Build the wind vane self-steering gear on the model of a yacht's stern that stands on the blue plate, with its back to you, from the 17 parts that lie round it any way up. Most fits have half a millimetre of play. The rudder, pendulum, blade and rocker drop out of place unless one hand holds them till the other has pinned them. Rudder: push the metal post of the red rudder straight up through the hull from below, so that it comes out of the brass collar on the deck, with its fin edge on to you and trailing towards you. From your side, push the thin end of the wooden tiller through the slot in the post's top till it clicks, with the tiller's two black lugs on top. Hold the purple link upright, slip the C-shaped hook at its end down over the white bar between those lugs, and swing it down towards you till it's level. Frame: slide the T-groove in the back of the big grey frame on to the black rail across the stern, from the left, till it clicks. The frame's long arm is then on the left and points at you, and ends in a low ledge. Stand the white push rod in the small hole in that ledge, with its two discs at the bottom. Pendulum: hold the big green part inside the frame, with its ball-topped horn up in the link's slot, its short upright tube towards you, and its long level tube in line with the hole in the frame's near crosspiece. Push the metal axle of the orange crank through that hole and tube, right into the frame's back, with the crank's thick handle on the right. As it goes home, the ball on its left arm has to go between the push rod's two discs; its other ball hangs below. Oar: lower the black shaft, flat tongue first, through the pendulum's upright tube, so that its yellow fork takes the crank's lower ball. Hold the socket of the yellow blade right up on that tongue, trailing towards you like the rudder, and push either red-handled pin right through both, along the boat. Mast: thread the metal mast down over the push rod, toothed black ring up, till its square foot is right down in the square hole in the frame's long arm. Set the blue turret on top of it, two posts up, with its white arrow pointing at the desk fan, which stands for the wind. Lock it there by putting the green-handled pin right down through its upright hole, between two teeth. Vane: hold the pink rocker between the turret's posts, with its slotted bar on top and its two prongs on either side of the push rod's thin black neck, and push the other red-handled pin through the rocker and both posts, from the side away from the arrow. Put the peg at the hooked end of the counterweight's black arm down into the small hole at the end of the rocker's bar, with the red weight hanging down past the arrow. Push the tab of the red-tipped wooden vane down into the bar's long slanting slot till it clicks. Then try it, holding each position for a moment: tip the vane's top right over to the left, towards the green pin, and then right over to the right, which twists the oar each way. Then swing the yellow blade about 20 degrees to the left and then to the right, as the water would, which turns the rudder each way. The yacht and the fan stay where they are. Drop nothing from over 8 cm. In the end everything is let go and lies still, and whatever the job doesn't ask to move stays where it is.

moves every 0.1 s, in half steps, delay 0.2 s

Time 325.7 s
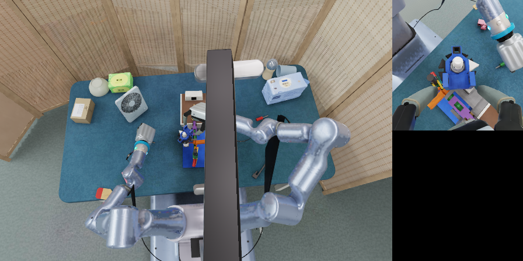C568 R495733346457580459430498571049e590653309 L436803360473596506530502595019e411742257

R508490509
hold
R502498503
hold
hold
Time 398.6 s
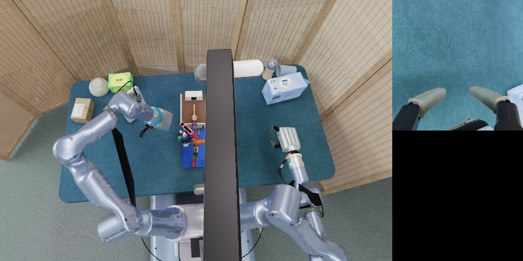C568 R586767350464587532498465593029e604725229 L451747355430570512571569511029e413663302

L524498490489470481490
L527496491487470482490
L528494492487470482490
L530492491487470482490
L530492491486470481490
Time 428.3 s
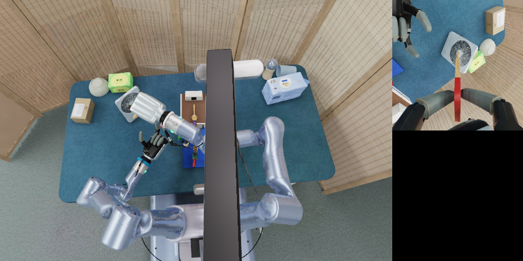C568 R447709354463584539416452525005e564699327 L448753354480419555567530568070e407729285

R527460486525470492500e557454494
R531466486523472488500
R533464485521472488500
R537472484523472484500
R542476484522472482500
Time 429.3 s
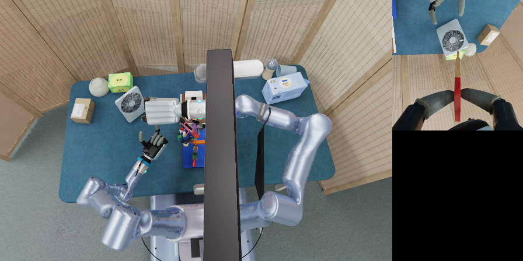C568 R462694344457577547411473464005e586671321 L448753354480419555567530568071e407729285

R568494482512472474500
R543496490507484484500
R541496491505486485500
R559498485504482479500
R554494488506484482500
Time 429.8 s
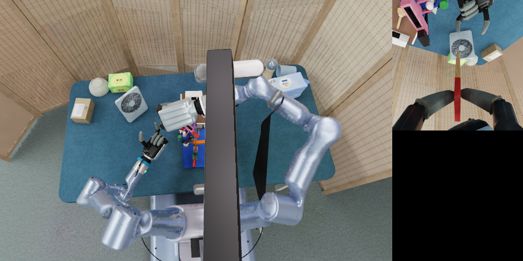C568 R477693339463581545419496441005e587660315 L448753354480419555567530568071e407729285

R550494490503486486500
R550494490501488486500
R545494494501488486500e489482493
R535492493501490490500
R527494495500494493500
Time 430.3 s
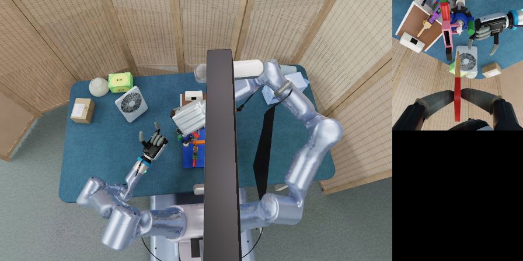C568 R490692336469585542428508431005e586657314 L448753354480419555567530568071e407729285

R516504500
R505512504
R503516505
R501516506
R503514505499498498500
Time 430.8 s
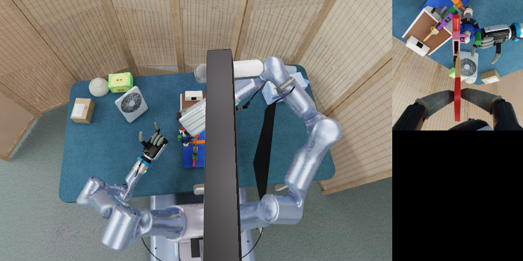C568 R495693335471587541431511428005e585655313 L448753354480419555567530568071e407729285

R502514503
R499512503
R499508503
R501504502
hold
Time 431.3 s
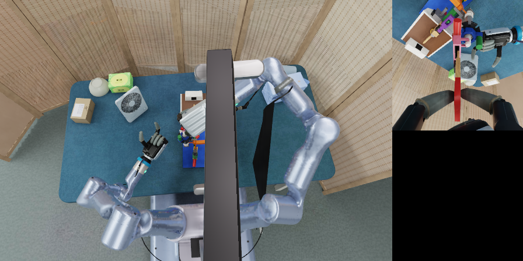C568 R496696336472587541432512427005e584657314 L448753354480419555567530568071e407729285

hold
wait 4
R499504503501502502500
R500508504502504503500
R500508504
R499506503
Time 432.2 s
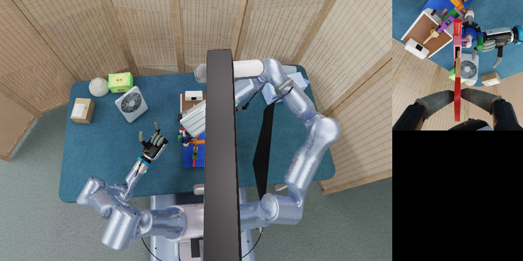C568 R496697336472587541431512428005e585657314 L448753354480419555567530568071e407729285

R498508501
R498510501
R497510502
R498512504
R498508501
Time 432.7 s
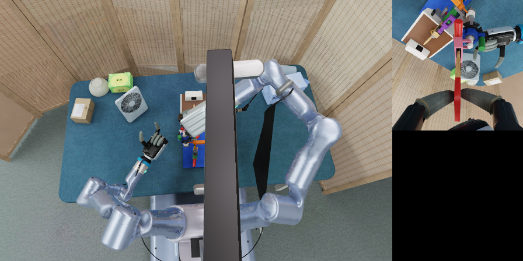C568 R496699337471586542431511429005e587658314 L448753354480419555567530568071e407729285

R500504500
hold
hold
R501508502502500503500
R499514503504502507500
R499510503
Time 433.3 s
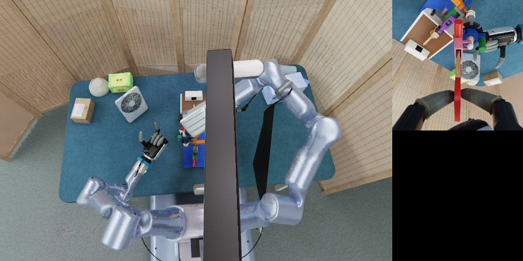C568 R495700337471586542431511429005e587658314 L448753354480419555567530568071e407729285

R499506503
R498508504
R498510501
R498512501
R499514503
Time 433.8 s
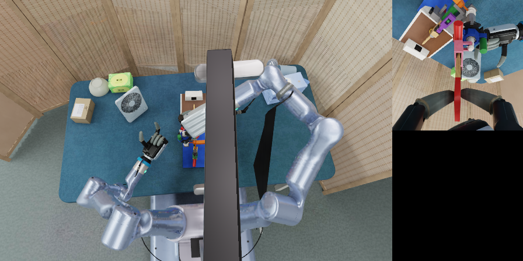C568 R495703338469584544430510430005e589660314 L448753354480419555567530568071e407729285

R499512503
R499512503
R502512503
R502512503
R502512503
R502512503
R502512503
R502512503
R502512503
R502512503
R502512503
R502512503
R502512503
R502506503
R499498503500500500500
R499500503500500500516
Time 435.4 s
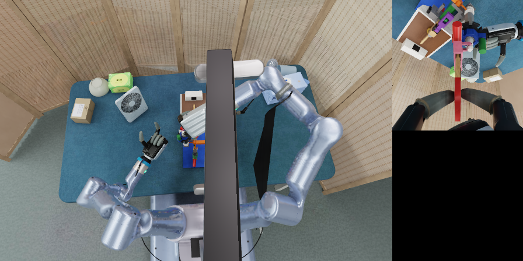C568 R494703338468584544430509430005e589660315 L448753354480419555567530568071e407729285

R499500503500500500516
R498500501500500500506
hold
hold
hold
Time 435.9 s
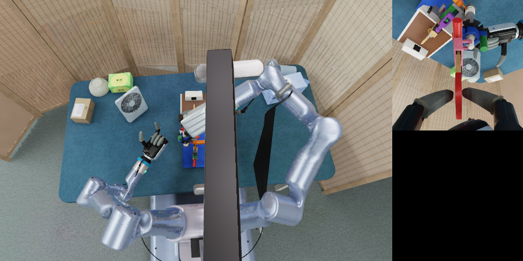C568 R495703339468584544429510430010e589660315 L448753354480419555567530568071e407729285

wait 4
R489504490513502490500
R480506479524502481500
R487500482518500484500
R489502490518500487500
R490508492517500485500
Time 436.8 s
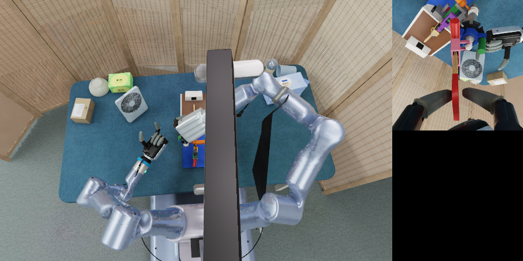C568 R492704336474583549430519431011e588656313 L448753354480419555567530568071e407729285

R489506486515500486500
R492504491514500489500
R495502496510500494500
R495504496508500493500
R494506494508502490500
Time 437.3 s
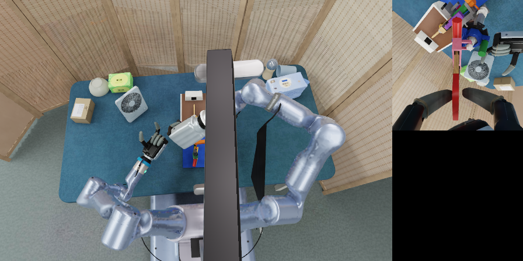C568 R490705333483578560433535435011e584650309 L448753354480419555567530568071e407729285

R494506490511500491500
R496506493511500491500
R499504498506500494500
hold
hold
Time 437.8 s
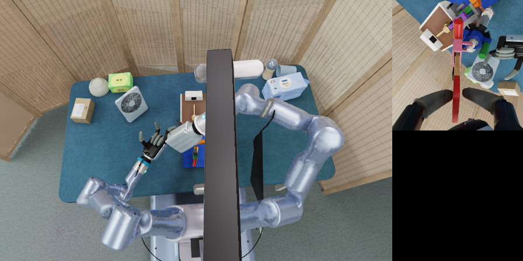C568 R488706331489574566436545438011e580646307 L448753354480419555567530568071e407729285

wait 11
R497502495505500497500
R493504492509500492500
R495504491506498494500
hold
hold
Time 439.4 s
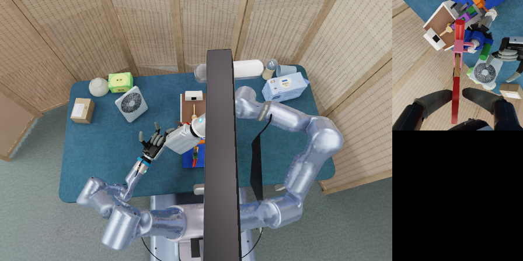C568 R487707331491572569437550440011e579645306 L448753354480419555567530568071e407729285

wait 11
R508494509490500511500
R516486518479500520500
R523484526472504524500
R522486524471502525500
R523490526472500524500
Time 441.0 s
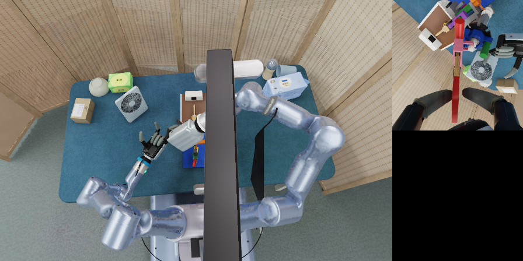C568 R489705333484576563434539436011e582649308 L448753354480419555567530568071e407729285

R523492526472500524500
R523494523472500524500
R523496523472500524500
R523500526472500524500
R523502526472500524500
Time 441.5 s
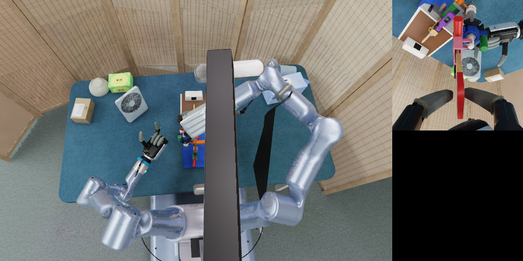C568 R495703339467584543429508430011e589661315 L448753354480419555567530568071e407729285

R521504523474500523500
R518504517477498521500
R513502513483498515500
R510502513488500512500
R509502511488500512500
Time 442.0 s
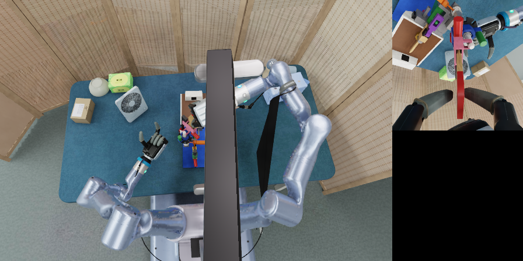C568 R500704344451583525431480431011e589675321 L448753354480419555567530568071e407729285

R509504511487500510500
R506502506492500507500
R506502506494500506500
R508502509491500508500
R506502510492500507500
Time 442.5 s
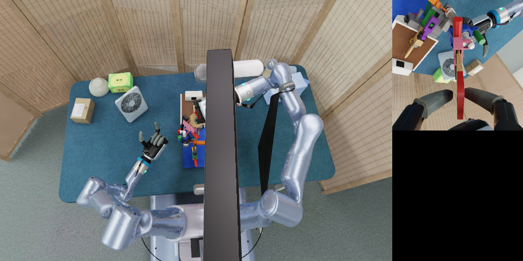C568 R502704346444581518433469433011e587682323 L448753354480419555567530568072e407729285

hold
hold
hold
hold
hold
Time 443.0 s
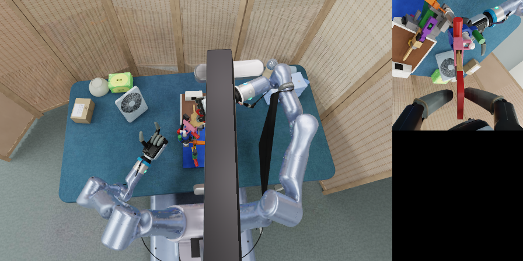C568 R503705348441580514434463434011e585685324 L448753354480419555567530568072e407729285

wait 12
R492496491509500492500
R485494483518500484500
R486494481523502479500
R485496483523504477500
R484498482523502477500
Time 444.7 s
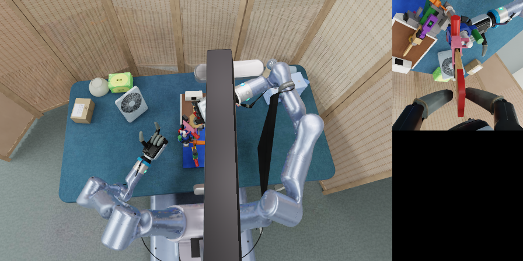C568 R500703345446582520433473431011e587679322 L448753354480419555567530568072e407729285

R483498480524500478500
R486500485520500483500
R489502490517502485500
R501492490508502490500
R511478487
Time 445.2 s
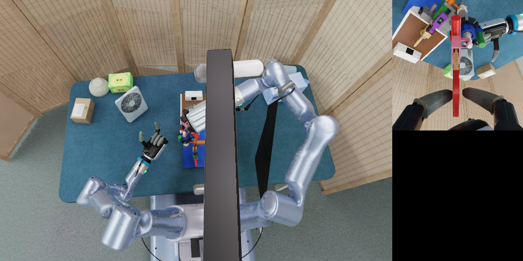C568 R496702341459584535430496429011e590667318 L448753354480419555567530568072e407729285

R518464484
R523454477
R528444473
R532438471
R520462483
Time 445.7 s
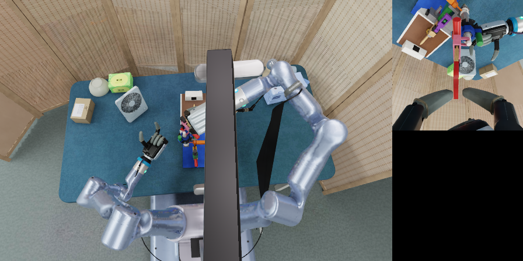C568 R500694336463585538429501430011e592660313 L448753354480419555567530568072e407729285

R507488496
R502504503
R502504503
R502502503
R501502502
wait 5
R493524511500500500507
R486542523500500500507
R488540519498500501505
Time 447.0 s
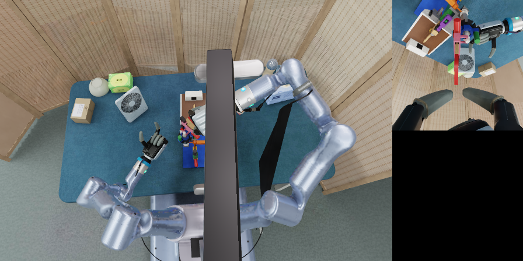C568 R502689334463584539429501429012e594657309 L448753354480419555567530568072e407729285

R487528513
R487526513
R488526512
R491516508
R491512505
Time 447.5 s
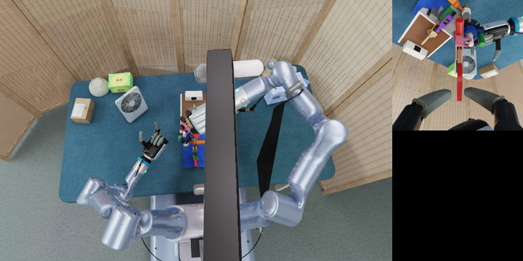C568 R500697338463584539429501430015e592661313 L448753354480419555567530568072e407729285

R491512505
R491512505
R491510505
R491510505
R492510507
